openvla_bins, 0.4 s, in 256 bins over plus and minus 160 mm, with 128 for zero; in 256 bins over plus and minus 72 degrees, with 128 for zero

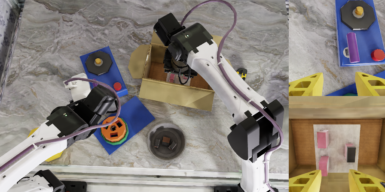R 111 -83 850, 8 15 99, 97 20 -11, 32. L -173 8 844, -15 -34 93, 94 -35 3, 36. Camera 935, -2 -35 -94

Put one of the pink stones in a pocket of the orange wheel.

122 130 129 129 128 129 85 128 128 128 128 128 128 104
